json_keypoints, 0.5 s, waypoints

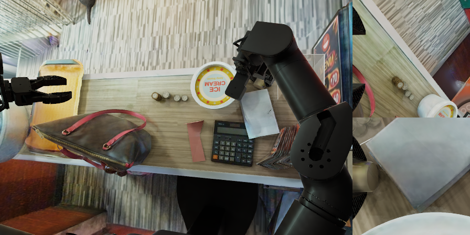R 545 -263 25, -7 -20 -98, 48 85 -21, 41. L 488 394 255, 25 -59 -77, -72 -64 26, 68. Camera 306 -204 844, 12 30 -95, 3 -95 -30
{"right": {"points": [553.5, -239.1, 142.1, 530.5, -288.7, 31.0, 559.5, -236.7, 18.5]}, "left": {"points": [458.7, 464.1, 347.3, 456.8, 365.5, 266.1, 520.0, 421.8, 243.5]}}

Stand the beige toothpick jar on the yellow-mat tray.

{"right": {"points": [548.2, -201.0, 273.1, 563.6, -255.6, 164.0, 583.4, -206.2, 155.4]}, "left": {"points": [463.6, 423.0, 354.3, 458.3, 321.8, 276.5, 525.9, 373.8, 254.1]}}
